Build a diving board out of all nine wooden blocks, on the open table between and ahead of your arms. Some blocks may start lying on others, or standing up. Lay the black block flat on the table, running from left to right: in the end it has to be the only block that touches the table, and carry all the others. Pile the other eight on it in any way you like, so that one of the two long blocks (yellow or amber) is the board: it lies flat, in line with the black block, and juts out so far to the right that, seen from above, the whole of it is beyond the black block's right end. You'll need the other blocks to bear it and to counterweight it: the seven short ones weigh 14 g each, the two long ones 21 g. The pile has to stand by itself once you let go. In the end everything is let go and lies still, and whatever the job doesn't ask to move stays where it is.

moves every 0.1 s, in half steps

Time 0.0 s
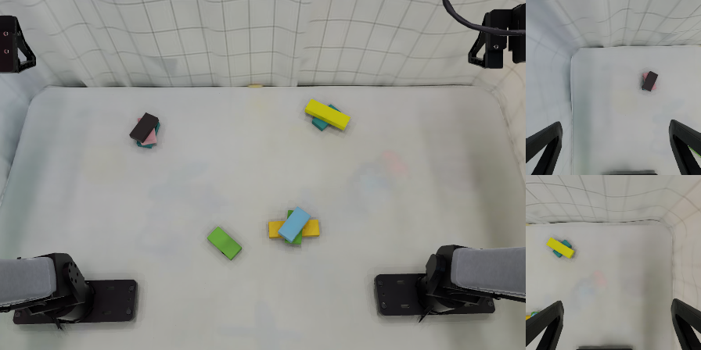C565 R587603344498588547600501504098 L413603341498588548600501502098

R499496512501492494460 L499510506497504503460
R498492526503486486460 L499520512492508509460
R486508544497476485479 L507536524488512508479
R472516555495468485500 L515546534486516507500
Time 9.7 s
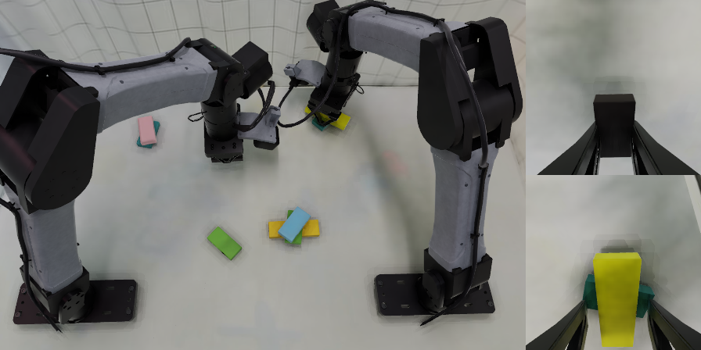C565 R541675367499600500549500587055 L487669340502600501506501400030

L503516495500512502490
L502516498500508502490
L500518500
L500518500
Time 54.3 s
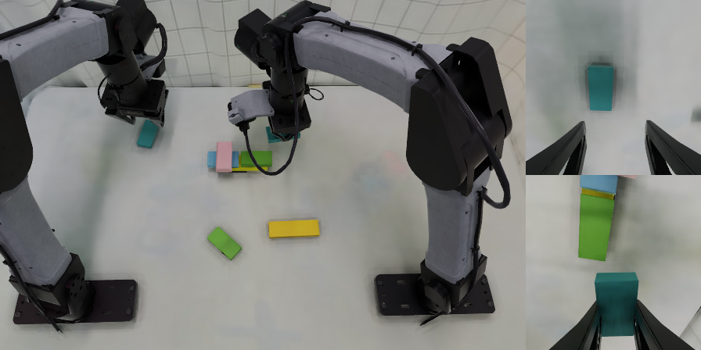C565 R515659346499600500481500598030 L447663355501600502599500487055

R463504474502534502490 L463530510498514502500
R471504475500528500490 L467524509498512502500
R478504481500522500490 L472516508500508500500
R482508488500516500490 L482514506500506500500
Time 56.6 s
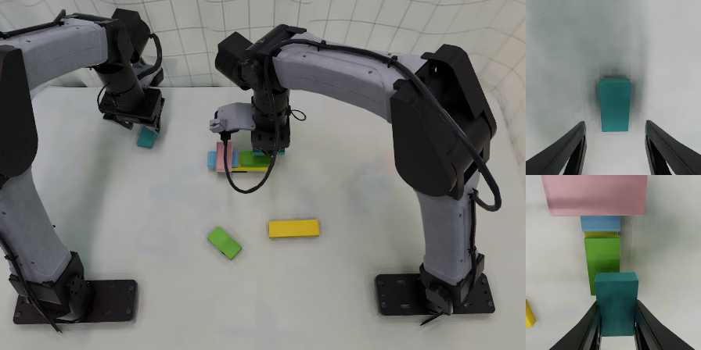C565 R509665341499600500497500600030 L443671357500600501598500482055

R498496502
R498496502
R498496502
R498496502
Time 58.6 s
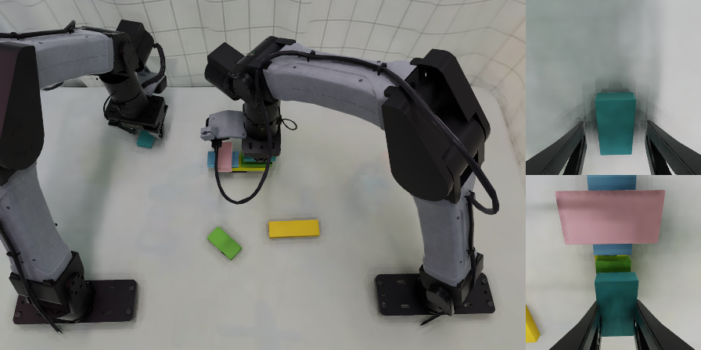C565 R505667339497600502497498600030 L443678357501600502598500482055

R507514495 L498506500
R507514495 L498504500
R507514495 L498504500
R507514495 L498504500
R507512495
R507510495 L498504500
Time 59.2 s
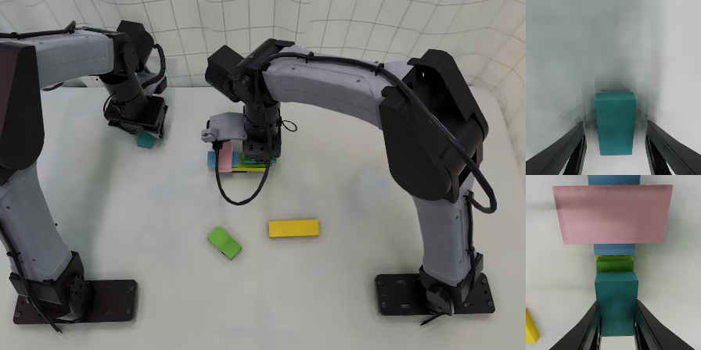C565 R505668338498600501497499600030 L443678357501600502598500482055

R504506499
R502502498
hold
hold
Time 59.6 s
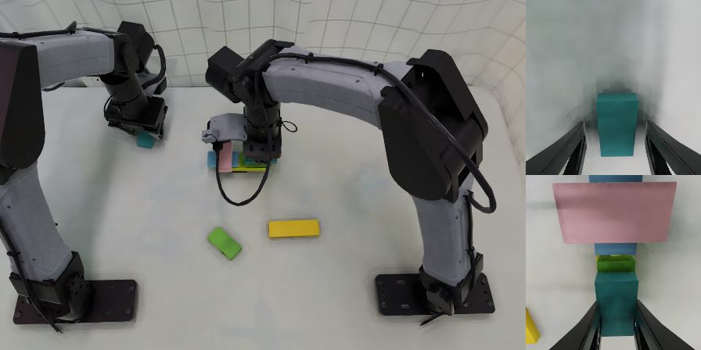C565 R505669338498600501497499600030 L443678357500600502598500482055

hold
hold
hold
hold
hold
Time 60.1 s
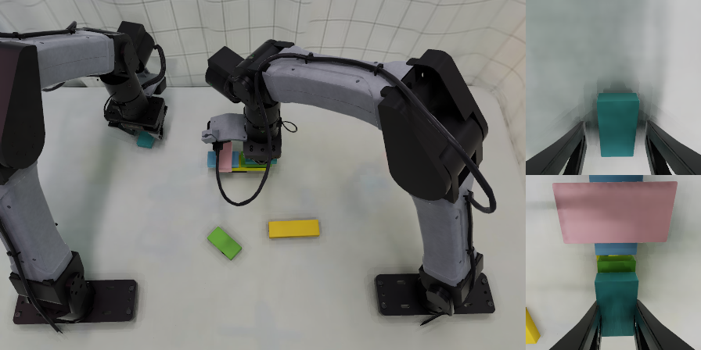C565 R505669338498600501497499600030 L443678357500600502599501483055

R502502500500502500525 L502500500500500500460
R502502500500502500525 L502500500500500500460
R502500500500500500520 L502500500500500500467
L502500500500502500472
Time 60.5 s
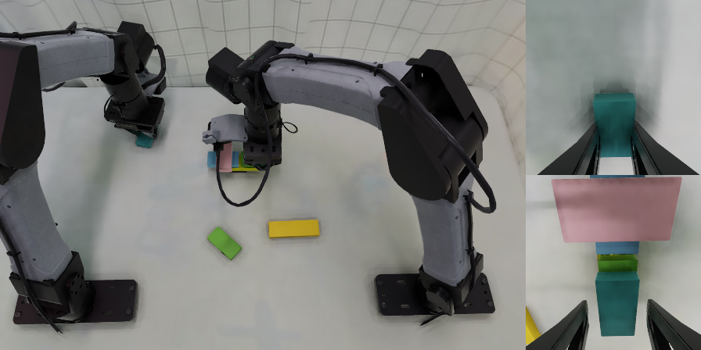C565 R506669338499600500497500600054 L443678357500600502599501483029

L502500500500502500472
L502500500500502500472
R494476507503500503500 L504468511504502499490
R487452512507500508500 L504436519509502498490
R493438515507500508500 L508414520511516498490
R498426520507500508500 L510398522515530497490
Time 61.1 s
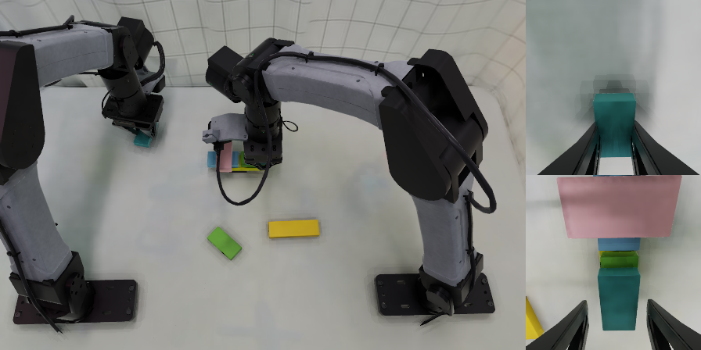C565 R506668337500600500497500600054 L443676356499600498598501483029

R519428516509498508500 L514394519517542496490
R536430512510498510500 L521396519517550496490
R558438504510498510500 L530406513517554496490
R572452497509498508500 L535412508515556497490
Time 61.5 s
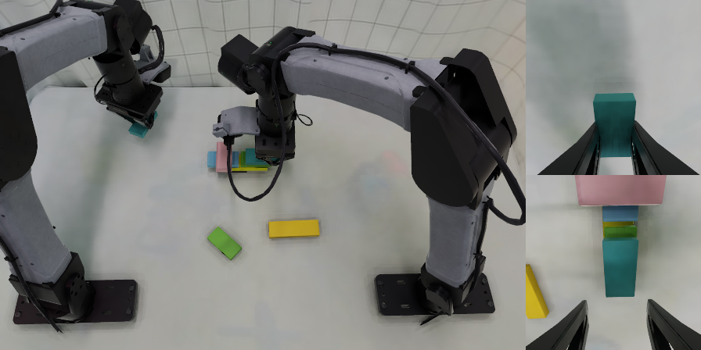C565 R513661337499600500497499600054 L445664356500600499592500461029

R573468493507498506500 L543418501515556497490
R571474495505496505500 L547420502515556495490
R571476495505496505500 L551428499515556495490
R571478495507496506500 L554432495515554495490
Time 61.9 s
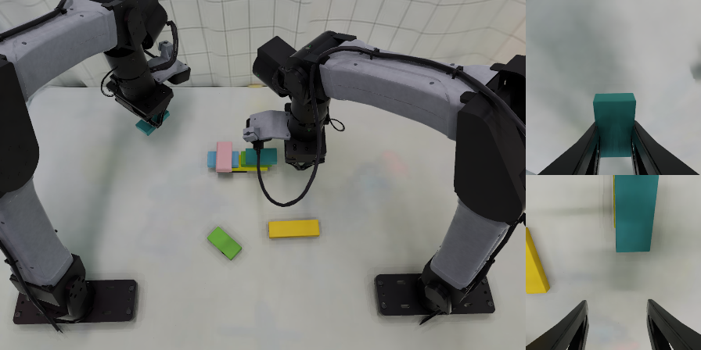C565 R525661334499600500498500600054 L452659353500600500579500438030

R569480492507496506500 L557440492513554495490
R569480492507496506500 L557442492513554495490
R569482494507496506500 L557454492511554494490
R569484494507494504500 L559462492507554495490
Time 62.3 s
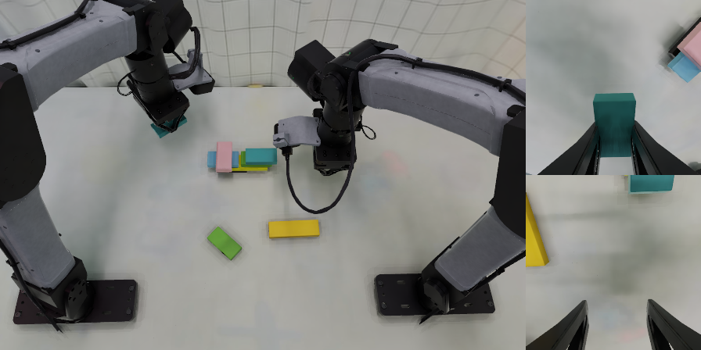C565 R537661331499600501498499600054 L461657350500600500560500420030

R569486492507494504500 L559464490507554495490
R569488492507494504500 L561466491509554496490
R572488491507494504500 L560474488507554495490
R572488491507494504500 L558478488505554495490
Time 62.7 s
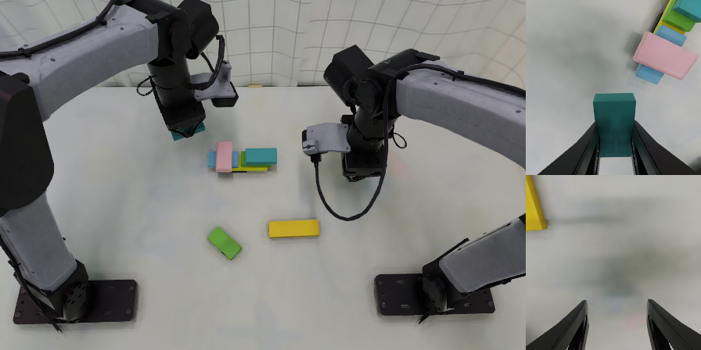C565 R549661329499600501498499600054 L470655347501600501538500407030

R567488492507494504500 L563480493508554493490
R562490495508494502500 L566486496509554494490
R555490489504494501500 L563492493507552495490
R548492486500494500500 L558496496507546495490
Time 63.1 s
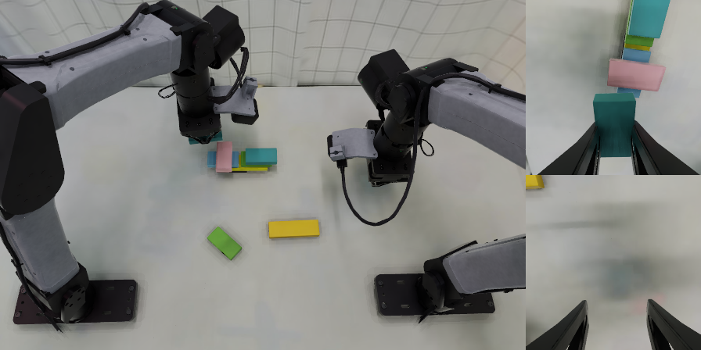C565 R559662327498600501499499600054 L479656343502600501514501401030

R533490489500494500500 L543494501505534495490
R520492492 L526498503503522497490
R511494496 L515502505503512497490
R509496498 L511504504503508497490
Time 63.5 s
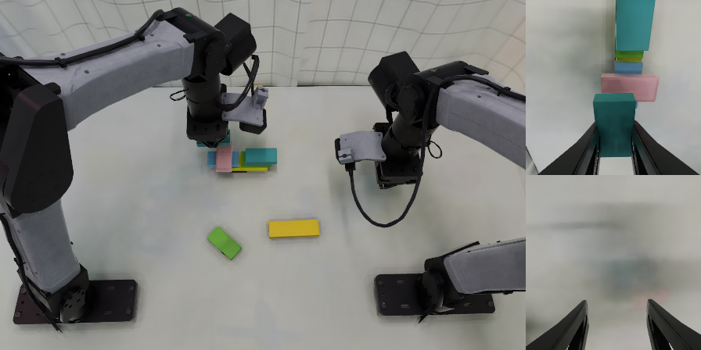C565 R562662326499600500497500600054 L482657343502600502505502400030

R509496498 L509506498500506498490
R509496498 L504512493
R506494501 L500516490496504501490
R505494503502500500500 L501518488496504501490
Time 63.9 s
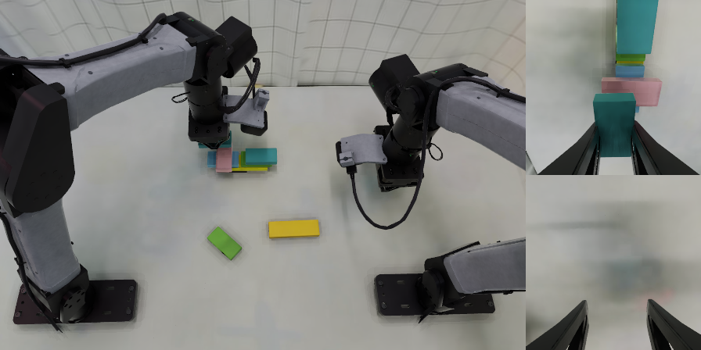C565 R562663325499600499496501600054 L482659343502600502504502400030

R505494505 L500516490
R505494505 L502508490
R505494505 L504504493
R505494505 L505500495
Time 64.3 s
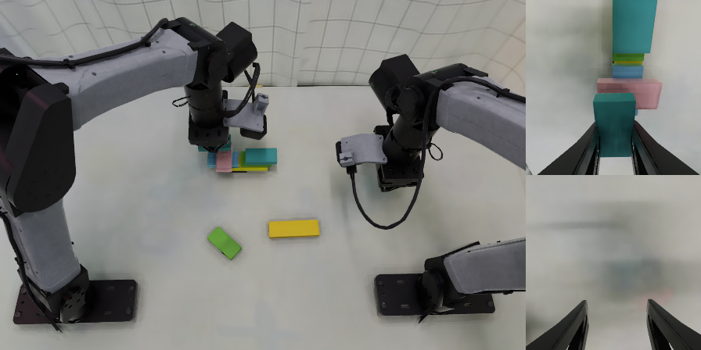C565 R562663325499600499496501600054 L482661342502600501504501400030

R505494505 L503500495
R503494505 L503500495
R502494502 L503498495
R500494502 L503498497
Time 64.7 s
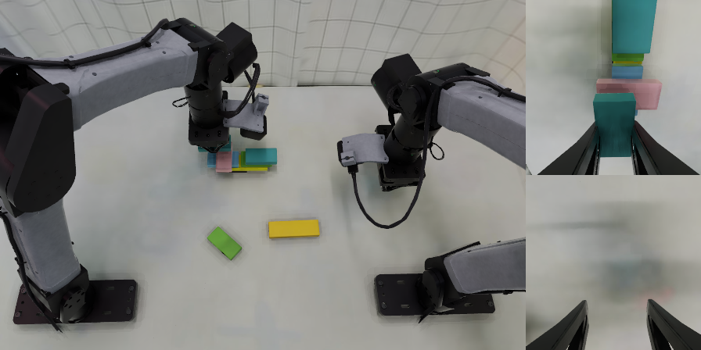C565 R563663325499600499496501600054 L482661342502600501504501400030

R500494502 L505498497
R500494502 L505498497
R500494502 L505498497
R500494502 L505498497
R500494502 L505498497
R500496502 L505498497
R500496502 L503498497
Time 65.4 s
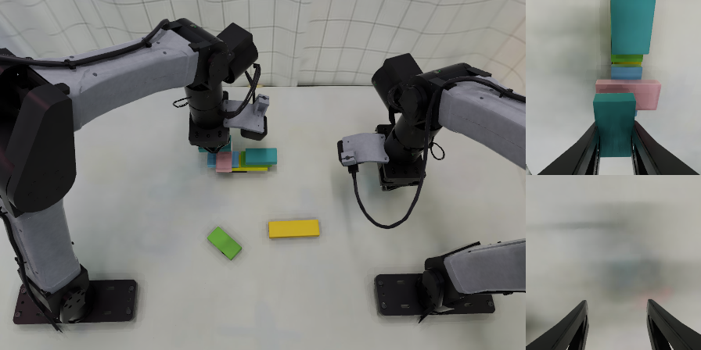C565 R563663325499600500496500600054 L482661342502600501504501400030

L502498498
hold
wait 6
L510500492
R500500502 L516502485
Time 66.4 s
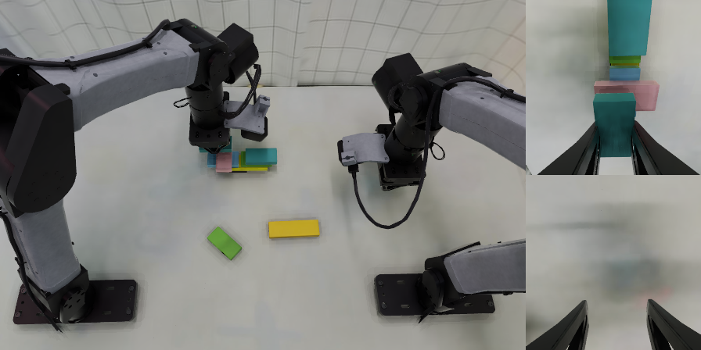C565 R563662325499600500496500600054 L483661342502600501502501400030

R500500500 L520504484
L513504488
L506510493
L503514495500494502490
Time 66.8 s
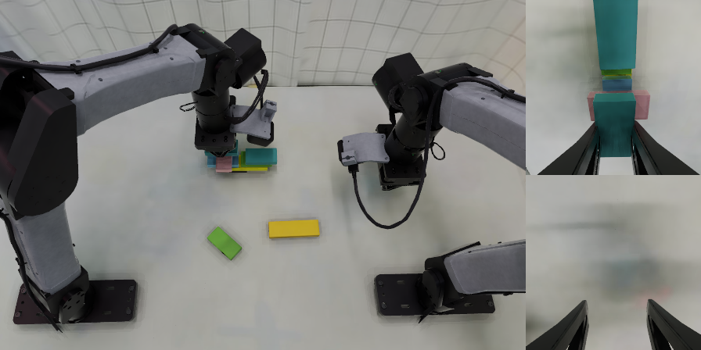C565 R563662325499600500496500600054 L485662340503600501500501400030

L504518493498494502490
L504516493
L501520494498494502490
L499520496
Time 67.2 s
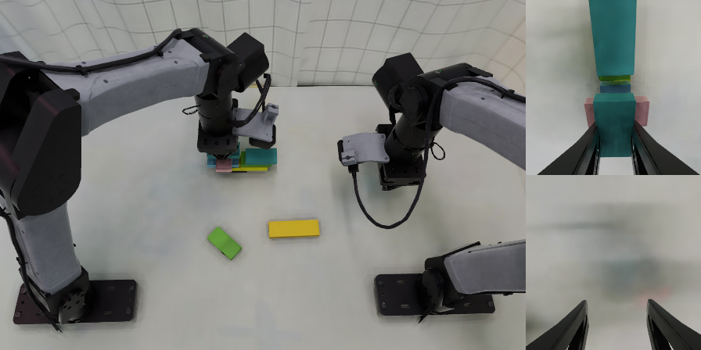C565 R563662325499600500496500600054 L486663340503600501500501400030

L499516496
L497512495
L498508498
L498508498
L498508498
L498508498
L498508498
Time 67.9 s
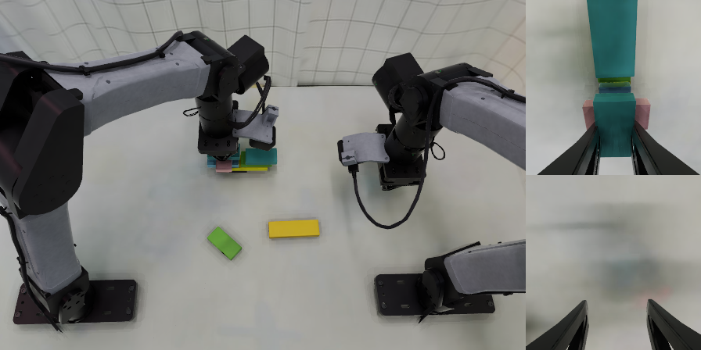C565 R563662325499600500496500600054 L486664339502600501500501400030

L498508498
L498506498
L498504498
hold
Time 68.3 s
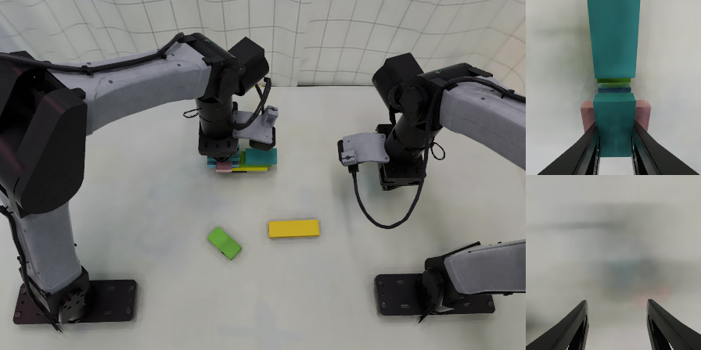C565 R563662325499600500496500600054 L486665339502600500502500400030

hold
hold
hold
L500498500500500500527
L500498500500500500527
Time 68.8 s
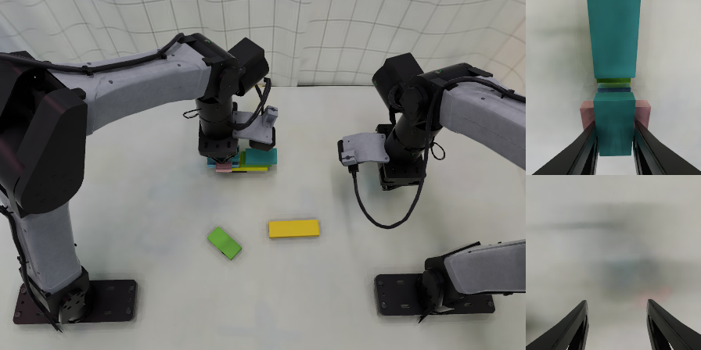C565 R563662325499600500496500600054 L486665339502600500502500400044

L500498500500500500521
hold
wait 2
L505466505505500497500
L510432510508500493500
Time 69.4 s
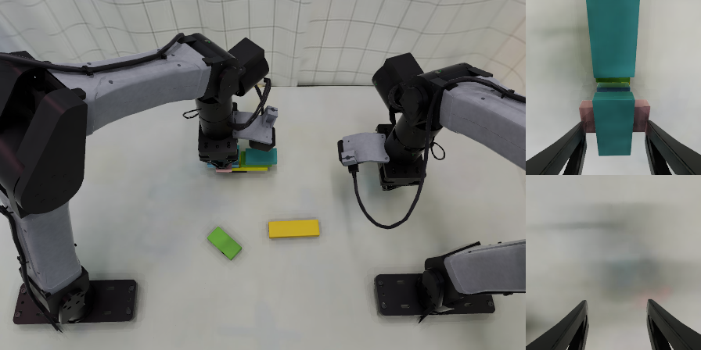C565 R563662325499600500496500600054 L485665338501600499502499400055

L505426487508512493500
L503426466508526493500
L499438457507528495500
L500456443508536493500
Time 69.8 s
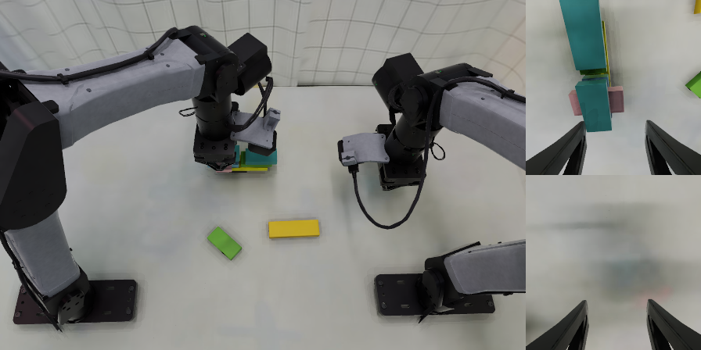C565 R563662325499600500496500600054 L486657333502600500494500400055

L504472433508542493500
L503480421508548493500
L505480421508550493500
L500480445506536493500
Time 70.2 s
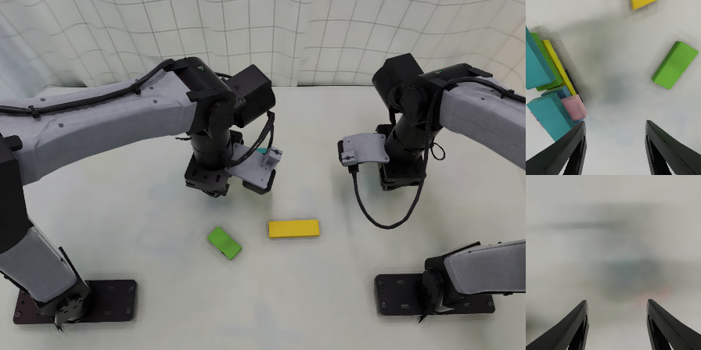C565 R563662325499600500496500600054 L486656319502600499472500404055

L502486445506536493500
L501492439505538495500
L501492447505534495500
L503498447506536493500
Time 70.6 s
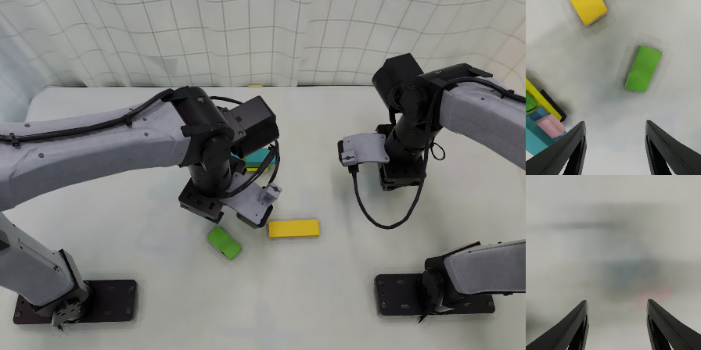C565 R563662325499600500496500600054 L486658309502600499456500410055

L504508444506538493500
L500506451505532497500
L501516465502528498500
L502522480502524498500
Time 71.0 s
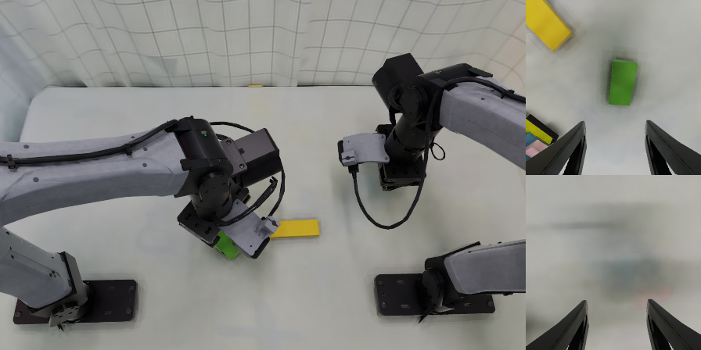C565 R563662325499600500496500600054 L486662301502600499443500418055

L498528481502524500500
L497526485502520500500
L499524487502518502500
L499522494502512502500
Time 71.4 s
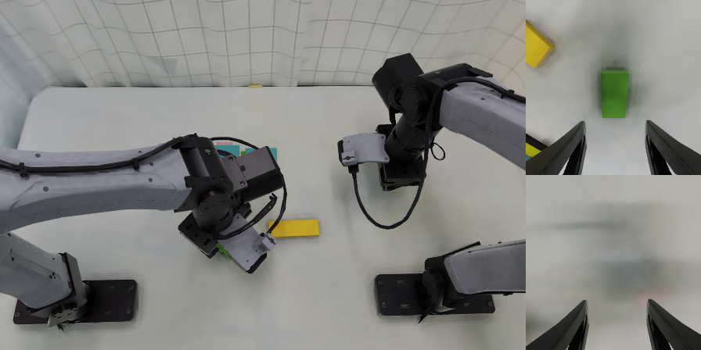C565 R563662325499600500496500600054 L487666298502600499436500423055

L498520498502508502500
L498518502
L498518502
L498518502
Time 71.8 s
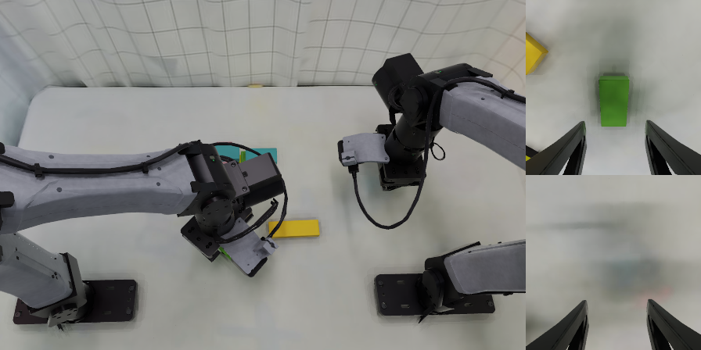C565 R563662325499600500496500600054 L487669298502600498436500423055

L498518502
L497510503
L497506503
L497502503
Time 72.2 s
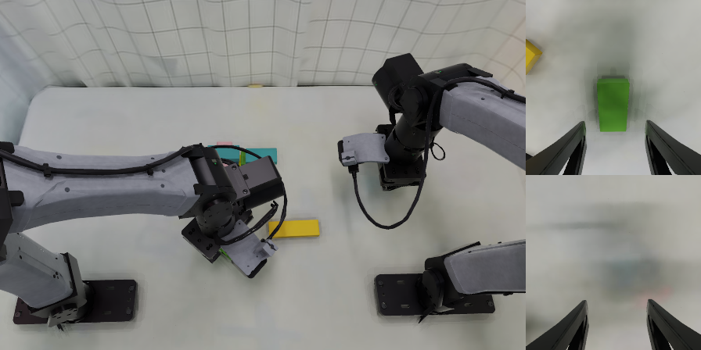C565 R563662325499600500496500600054 L487671298501600498436500423055

L497502503
L497502503
hold
hold
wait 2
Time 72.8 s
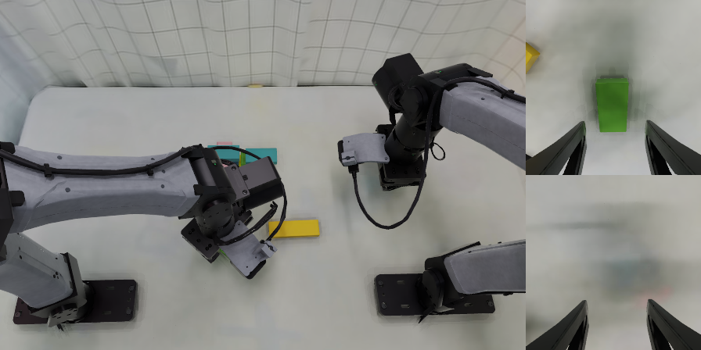C565 R563662325499600500496500600054 L487671298501600499434500425055

hold
hold
hold
hold
L502510498
